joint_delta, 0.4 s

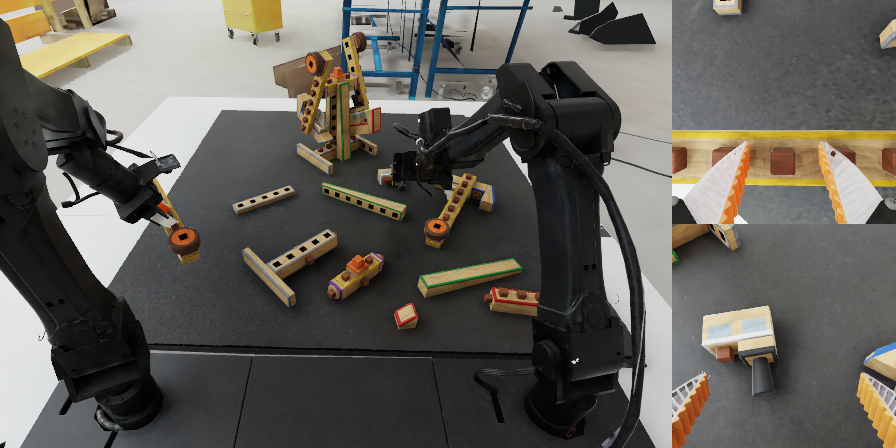R joints 16 127 77 9 7 8, 559 -182 74, 76 5 -64, 2 -100 -4, 90. L joints 24 90 57 -42 26 75, 319 337 127, 37 -32 -87, -80 -59 -13, 41. Camera -218 11 557, 77 0 -64, 1 -100 1

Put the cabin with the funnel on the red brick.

R517566486659480450499 L499483496477483479505
